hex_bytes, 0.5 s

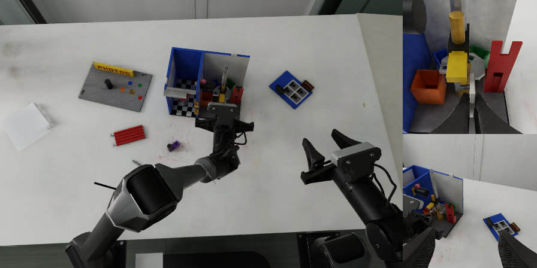R 261 653 227, -29 38 88, 95 0 31, 62. L 75 881 404, 7 48 88, 100 0 -8, 3. Camera 957, 1 94 35, 100 -1 0

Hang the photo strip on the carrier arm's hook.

8008008008008008005FA7F37BC805800800800FFF
